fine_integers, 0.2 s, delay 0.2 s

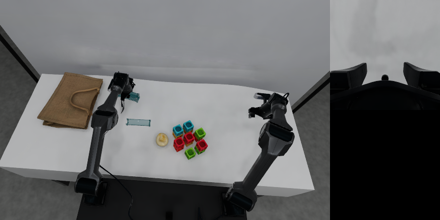R 442 -483 133, 17 -1 -99, 5 100 0, 69. L 579 260 63, 23 1 -97, -94 26 -22, 38. Camera -121 2 1101, 50 2 -86, 7 -100 2
44214,-48255,13279,681,29688,-32,6930,57945,25981,6257,-17877,23359,-1968,3803

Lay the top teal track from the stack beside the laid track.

44201,-48246,13271,674,29690,-37,7009,57815,25992,7784,-17846,23300,-2083,3358
